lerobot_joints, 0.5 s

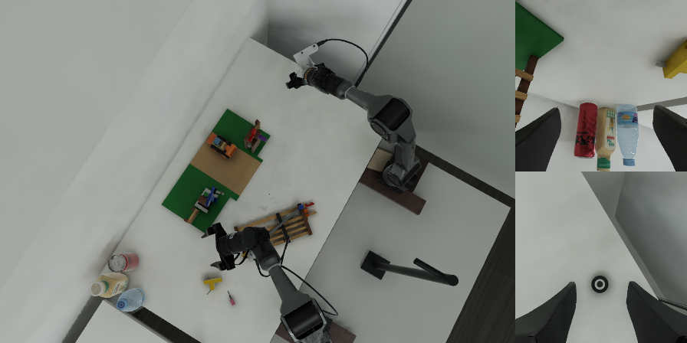R joints -14 115 -75 -15 25 27, 458 -440 54, 43 -25 -86, -50 -87 0, 44. L joints -30 107 -71 48 57 72, 405 227 109, 47 47 -74, -75 66 -6, 83. Camera 291 131 1440, 8 -14 -99, -86 -50 0
{"right_j1.pos": -13.9, "right_j2.pos": 115.2, "right_j3.pos": -74.9, "right_j4.pos": -15.5, "right_j5.pos": 25.2, "right_j6.pos": 27.2, "right_grip.pos": 50, "left_j1.pos": -30.4, "left_j2.pos": 106.8, "left_j3.pos": -71.0, "left_j4.pos": 48.1, "left_j5.pos": 56.9, "left_j6.pos": 72.1, "left_grip.pos": 94}

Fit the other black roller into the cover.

{"right_j1.pos": -13.9, "right_j2.pos": 115.2, "right_j3.pos": -74.9, "right_j4.pos": -15.5, "right_j5.pos": 25.2, "right_j6.pos": 27.2, "right_grip.pos": 50, "left_j1.pos": -21.0, "left_j2.pos": 106.7, "left_j3.pos": -73.0, "left_j4.pos": 33.8, "left_j5.pos": 57.7, "left_j6.pos": 67.9, "left_grip.pos": 95}
